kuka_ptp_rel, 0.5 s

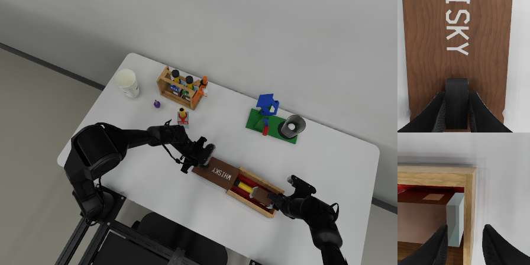R joints 4 90 -41 10 42 2, 248 -261 68, 6 13 -99, -9 -99 -14, 29. L joints -29 113 -57 -51 36 109, 276 42 32, -4 -51 -86, -100 9 -1, 18. Camera 109 -19 869, 31 14 -94, 42 -91 0

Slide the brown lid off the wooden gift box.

R: GRIP(30.0)
L: PTP_REL {A1 0.03, A2 -0.15, A3 0.16, A4 -0.10, A5 -0.01, A6 0.28}
L: GRIP(39.8)
